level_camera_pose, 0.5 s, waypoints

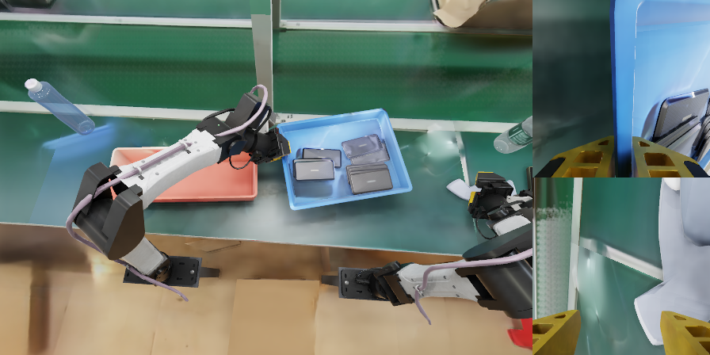R 592 732 239, 24 61 76, 10 76 -64, 51. L 37 662 317, 67 73 13, 73 -68 8, 7. Camera 800, -2 94 34, 100 2 0
R648683310524561576510576436051 L509666329567573513573432508007

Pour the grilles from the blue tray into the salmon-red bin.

R647680307524561576510576436052 L492651324574566513566425499000
